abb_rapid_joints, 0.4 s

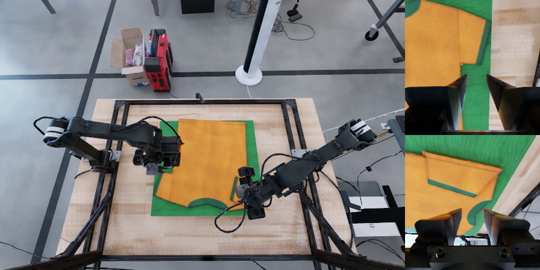R joints 28 88 65 -41 10 18, -148 -126 144, -5 47 -88, -99 -14 -2, 36. L joints -1 89 69 -69 7 92, -21 187 134, -12 -3 -99, 4 100 -4, 35. Camera -259 9 931, 42 1 -91, 0 -100 -1
T_ROB_R: MoveAbsJ [28.3,88.0,65.2,-41.0,10.0,17.9], vmax, fine, tool0;
T_ROB_R: g_MoveTo 35.9;
T_ROB_L: MoveAbsJ [-0.6,89.1,69.4,-68.6,7.2,92.2], vmax, fine, tool0;
T_ROB_L: g_MoveTo 35.0;

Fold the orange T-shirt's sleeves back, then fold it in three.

T_ROB_R: MoveAbsJ [31.7,92.2,70.0,-42.9,10.5,20.5], vmax, fine, tool0;
T_ROB_R: g_MoveTo 36.4;
T_ROB_L: MoveAbsJ [-5.4,90.0,69.3,-69.4,5.3,93.3], vmax, fine, tool0;
T_ROB_L: g_MoveTo 36.3;
